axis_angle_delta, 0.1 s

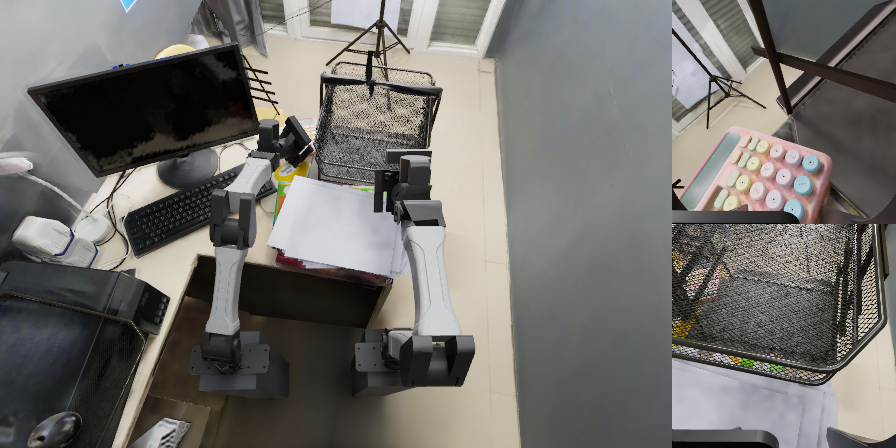R 334 -213 217, 73 0 -68, 0 -100 0, 74. L 661 46 24, 66 -61 -45, -75 -56 -34, 63. Camera -121 -48 984, 46 -2 -89, -2 -100 1

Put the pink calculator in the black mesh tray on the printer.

right position: 0.0 0.0 0.0; rotation: 0.15 0.97 0.18 0.1
left position: 0.8 1.0 0.1; rotation: -0.23 0.05 0.97 2.1; gripper: 6.5
